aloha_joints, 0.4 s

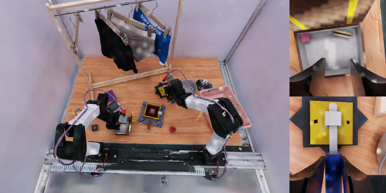R joints 30 101 55 3 9 -1, 393 -109 48, 71 23 -67, 40 -91 11, 26. L joints -5 75 39 -56 42 95, 171 203 49, -9 -67 -74, -99 14 -1, 39. Camera -165 40 956, 51 2 -86, 2 -100 -1
[-0.084, 1.302, 0.674, -0.977, 0.731, 1.650, 0.45, 0.529, 1.758, 0.965, 0.055, 0.159, -0.017, 0.30]

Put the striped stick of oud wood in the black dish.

[-0.094, 1.310, 0.668, -0.997, 0.792, 1.674, 0.45, 0.529, 1.758, 0.965, 0.055, 0.159, -0.017, 0.00]
